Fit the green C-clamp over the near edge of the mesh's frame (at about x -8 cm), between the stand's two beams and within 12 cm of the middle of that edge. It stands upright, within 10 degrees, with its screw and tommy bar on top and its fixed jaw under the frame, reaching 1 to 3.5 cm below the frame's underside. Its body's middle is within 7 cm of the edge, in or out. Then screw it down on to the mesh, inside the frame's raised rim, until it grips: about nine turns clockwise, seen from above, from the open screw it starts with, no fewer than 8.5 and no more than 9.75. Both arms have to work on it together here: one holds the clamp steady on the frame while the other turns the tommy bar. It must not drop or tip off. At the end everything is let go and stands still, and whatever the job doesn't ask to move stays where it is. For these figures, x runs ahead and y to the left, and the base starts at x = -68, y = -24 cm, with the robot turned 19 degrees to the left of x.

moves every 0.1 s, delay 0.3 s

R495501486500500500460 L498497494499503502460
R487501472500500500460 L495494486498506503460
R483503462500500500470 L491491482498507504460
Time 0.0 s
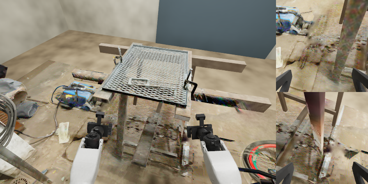C544 R585684363507561579599488500089e575656211 L443682368495559581599514496089e448656215 E500544

R487507472499500501490 L491496485499504504460
R486506473 L493496487499504504461
R485500471 L496492487498506503477
R483498466 L496488486498508504500
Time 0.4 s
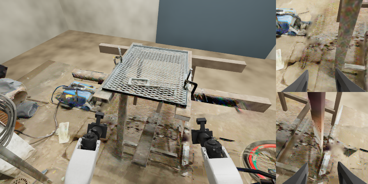C544 R583684354508560579599487499044e574656203 L442680364498560580598517489032e442655212 E500544

R486505474 L493492490499504504500
R487506473 L495491493499504504500
R486501470 L499487494498506503500
R484497465 L500483494498508504500
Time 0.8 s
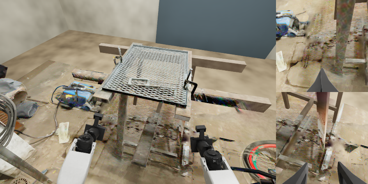C544 R579685344508561579599487500044e571655192 L441677360502561579596521481000e434654210 E500544

R486503473 L495487497499504503500
R487504473499493498500 L495486498499505504500
R486499471499488496500 L500481498498507504500
R489495471499487495500 L500479498498508504500
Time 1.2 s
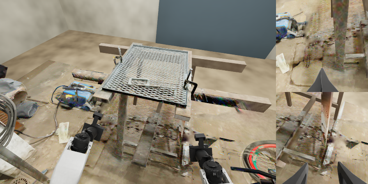C544 R574685333508561579599487500044e570653182 L441673358505564577593525474000e426651210 E500544

R489496467498486494500 L497474501499508505500
R486493466498484494500 L497473501499509506500
R488492474498488496500 L498479500499507505500
R491485481498487495500 L497477500499507505500
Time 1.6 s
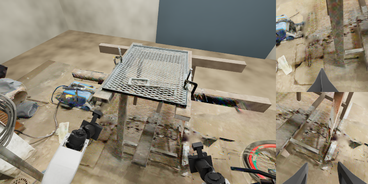C544 R569685323500562579598483514044e578649172 L441667357509567574589528464000e417648212 E500544

R486477484498483494500 L499474499498509506500
R487459493499480493500 L501468500497512507500
R491453499498480492500 L496464502498511507500
R491447505499480492500 L494463503499511507500
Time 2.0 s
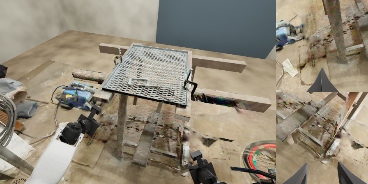C544 R564682312489566575592478533044e592643166 L440659357512570570583532454000e405642216 E500544

R489442508499479492500 L498466501498511507500
R488441507499478491500e562483555 L500469499497511507500
R489439507499477491500e563478563 L499467500498511507500
R490437508499476490500e542487560 L498466501498511507500
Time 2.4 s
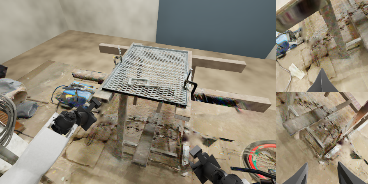C544 R561666312478570568579472554044e612639174 L440647358517574565571537440000e391631224 E500544

R489436508499476490500e517500559 L498465501498511507500
R487437512499477491500e511501565 L497464502499511507500
R485439513498476492500e520491576 L498464502499511507500
R486441518498475491500e527480586 L499465502498511507500
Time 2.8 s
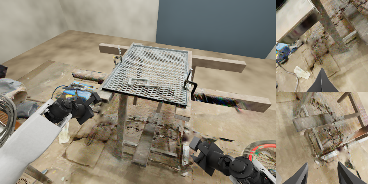C544 R557649313468575558559468574044e629634191 L441636357520579558558538428000e379618233 E500544

R486442520498473489500e530471595 L499464502498511506500
R484444524497471488500e525467601 L498463503499511506500
R483443529497469487500e519463609 L497463503499511507500
R479441540495473486500e509459623 L498465502499511507500
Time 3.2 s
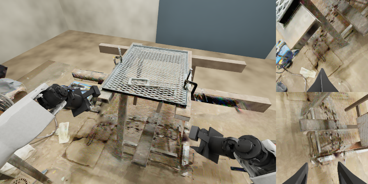C544 R553635316462578549541466585044e633634208 L441625357522583551543539418000e372605241 E500544

R474438551493476486500e501452636 L499465502498511507500
R478445545494480487500e500454620 L498475503500507504500
R475447553493484488500e495450623 L499479504500506503500
R479452547494486489500e497452608 L500492501499504502500e503501506
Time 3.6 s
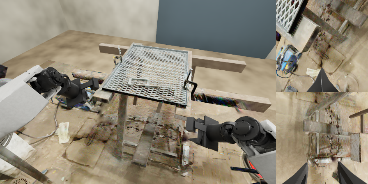C544 R549627320459581541525467591044e636629225 L442613356523587544526538411000e368594247 E500544

R476454554493489489500e491449610 L501492501499504502500e503501508
R474455560492492489500e486445611 L504486501499506502500
R477460554493494490500e488448597 L505492500498505502500
R480464547494496491500e488454584 L503492503
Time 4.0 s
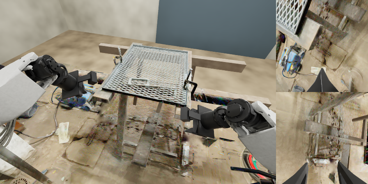C544 R545621327459584535516469594044e636625240 L440606358521588542518539410000e368590252 E500544

R477468553494497492500e479459583 L503491503500504501500
R473473558494498492500e470463581 L504488503498507503500
R470477563493500493500e464465579 L505483506499508504500
R474481554495500494500e468471565 L505486505501505502500
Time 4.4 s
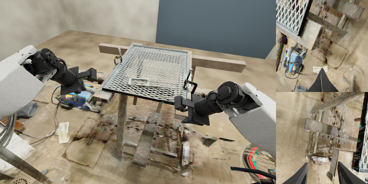C544 R543617334462587530511472595044e635619254 L441603358521590539512538408000e368589254 E500544

R472485554495500495500e467471561 L505488505500505501500
R471489554495501495500e467470557 L505490506498506503500
R472493554495501496500e467471552 L507490508498507504500e504486518
R478494540497501497500e477475538 L507488507500505502500e500484512
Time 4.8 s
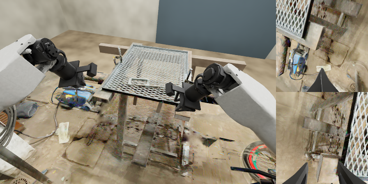C544 R538614346466591525510477597044e629613270 L441597360520591537503537407000e370586259 E500544

R479495536497501498500e478477533 L505486508500506502500
R481496535498501498500 L501486511499506503500
R482498535498501498500 L504486512498507503500
R485499522 L509491508499506502500e503486513
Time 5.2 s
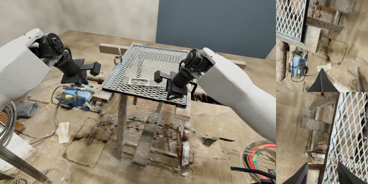C544 R531613362471594519511483598044e620605284 L444596361519593531494533406000e372583264 E500544

R482501520498499499500e483483519 L510495508499506502500e503483513
R482503525497500498500e480478522 L506490511499506503500
R484502536497501497500 L503484517500507503500
R485492526 L507489512500505502500
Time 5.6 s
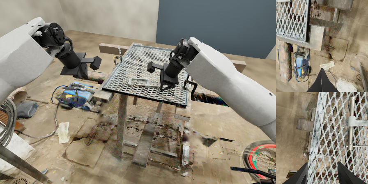C544 R526613374472594518513485598044e612599293 L445593365517595527485529406000e374579270 E500544

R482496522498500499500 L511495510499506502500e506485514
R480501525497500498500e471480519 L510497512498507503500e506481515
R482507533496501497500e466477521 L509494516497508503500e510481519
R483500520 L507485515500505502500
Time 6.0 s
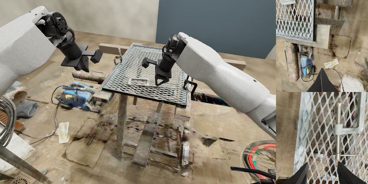C544 R522613385475596515514489598044e604592300 L445588370515595526477529407000e376575276 E500544

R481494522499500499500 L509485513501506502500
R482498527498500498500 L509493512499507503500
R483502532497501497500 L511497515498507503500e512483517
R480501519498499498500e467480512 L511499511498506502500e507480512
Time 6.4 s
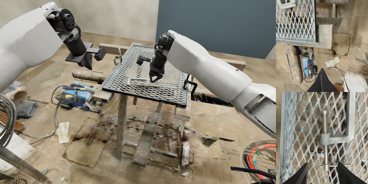C544 R517616394478597510515494599044e594587307 L447586375513597523469526408000e379569281 E500544

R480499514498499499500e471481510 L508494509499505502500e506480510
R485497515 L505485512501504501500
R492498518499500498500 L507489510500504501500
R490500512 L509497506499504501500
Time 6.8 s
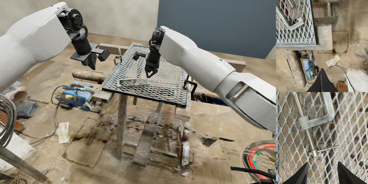C544 R512617404480598506516497599044e581580311 L449589379509598516461519410000e382565285 E500544

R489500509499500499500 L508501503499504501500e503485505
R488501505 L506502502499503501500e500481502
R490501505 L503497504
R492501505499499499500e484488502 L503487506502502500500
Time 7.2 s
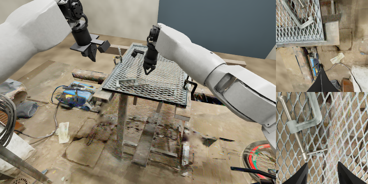C544 R511617411481598505518499598044e572576314 L450584383509598518457520412000e385560289 E500544

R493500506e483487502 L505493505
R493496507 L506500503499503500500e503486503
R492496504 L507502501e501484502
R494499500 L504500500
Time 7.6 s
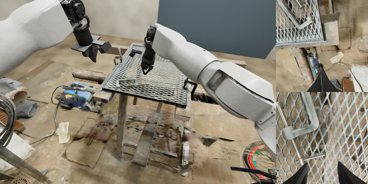C544 R509619413482598503518500598044e566573314 L450583384508598517455519413000e385556289 E500544

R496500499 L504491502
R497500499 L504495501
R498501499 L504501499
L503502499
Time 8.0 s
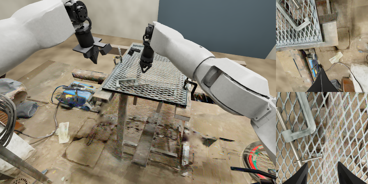C544 R507617415482598504518500598044e563570315 L450585384507599515454517413000e385552290 E500544

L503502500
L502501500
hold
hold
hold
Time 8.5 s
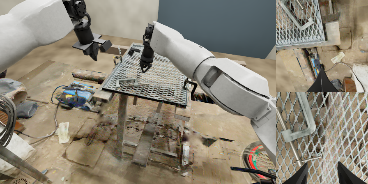C544 R507617415482598504517499598044e562570315 L451582385508598516453518414000e385551290 E500544

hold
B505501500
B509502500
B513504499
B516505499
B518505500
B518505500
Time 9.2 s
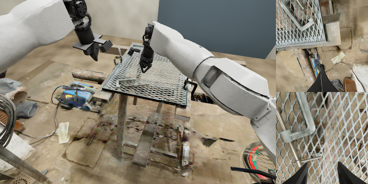C544 R509617415482598504518499598044e564571315 L453583385508598516453518414000e387552290 E500544

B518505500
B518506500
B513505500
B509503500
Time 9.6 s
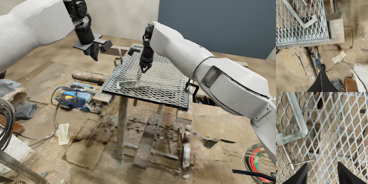C544 R508613414482598503517499599044e565566315 L453579384508598516454518413000e388547288 E500544

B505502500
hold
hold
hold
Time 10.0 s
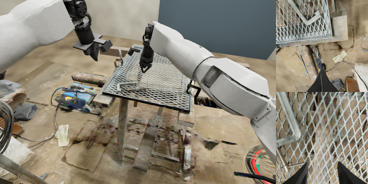C543 R513612418482598503516499599044e569565319 L458578388508598516454518413000e393546292 E500544

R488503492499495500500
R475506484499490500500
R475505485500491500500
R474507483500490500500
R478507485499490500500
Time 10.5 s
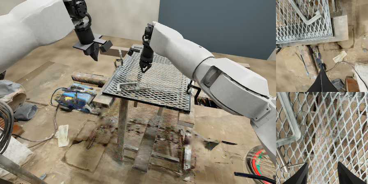C543 R512612417482598503513499599044e569566319 L458578388508598516454518413000e393546292 E500544

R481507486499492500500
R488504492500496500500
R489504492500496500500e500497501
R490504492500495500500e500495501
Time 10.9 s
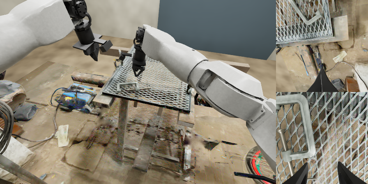C543 R501614411482598500499499600044e567567318 L458578388508598516454518413000e393546292 E500544

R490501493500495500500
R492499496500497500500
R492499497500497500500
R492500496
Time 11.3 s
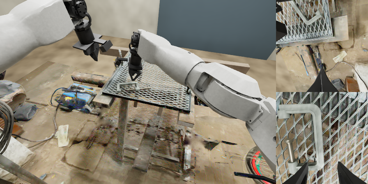C543 R497618407483598498492501600044e566568318 L458578388508598516454518413000e393546292 E500544

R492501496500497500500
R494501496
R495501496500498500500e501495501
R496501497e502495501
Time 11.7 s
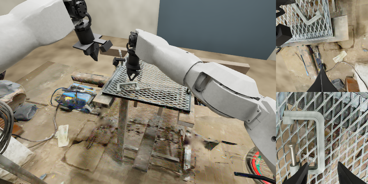C543 R494617406482598498489500599044e565567318 L458578388508598516454518413000e393546292 E500544

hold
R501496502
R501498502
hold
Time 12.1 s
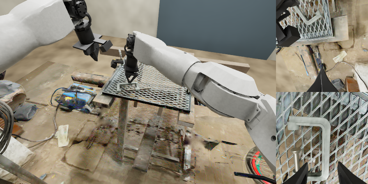C543 R492619404483598496486501599044e565567318 L458578388508598516454518413000e393546292 E500544

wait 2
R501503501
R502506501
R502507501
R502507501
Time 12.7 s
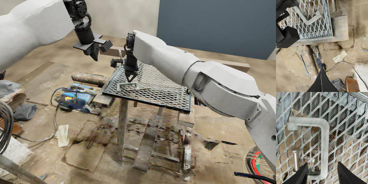C543 R492618404483598497486501599044e565566318 L458578388508598516454518413000e393546292 E500544

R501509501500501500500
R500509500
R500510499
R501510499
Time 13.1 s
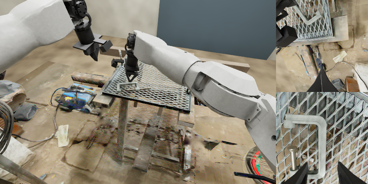C543 R493619406483598498486500599044e565567318 L458578388508598516454518413000e393546292 E500544

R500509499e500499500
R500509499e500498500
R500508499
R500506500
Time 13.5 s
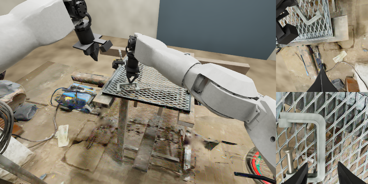C543 R493622406482598498487499599044e565568318 L458578388508598516454518413000e393546292 E500544

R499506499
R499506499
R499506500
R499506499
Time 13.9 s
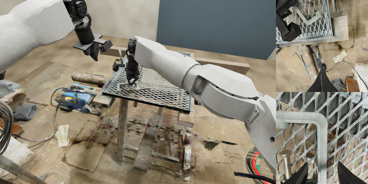C543 R493625406483598498487500599044e565568318 L458578388508598516454518413000e393546292 E500544

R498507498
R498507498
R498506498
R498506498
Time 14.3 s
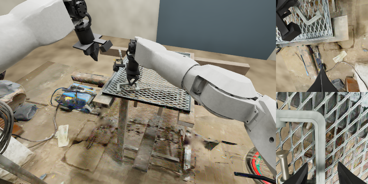C543 R494626406483598498487499599044e564569318 L458578388508598516454518413000e393546292 E500544

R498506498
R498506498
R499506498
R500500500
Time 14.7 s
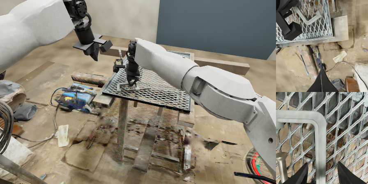C543 R494627406483598498487499599044e564569318 L458578388508598516454518413000e393546292 E500544

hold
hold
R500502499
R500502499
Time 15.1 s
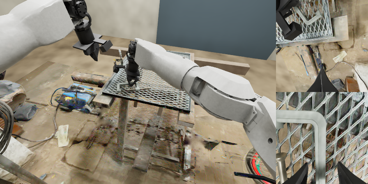C543 R494627406482598498487499599044e564569318 L458578388508598516454518413000e393546292 E500544

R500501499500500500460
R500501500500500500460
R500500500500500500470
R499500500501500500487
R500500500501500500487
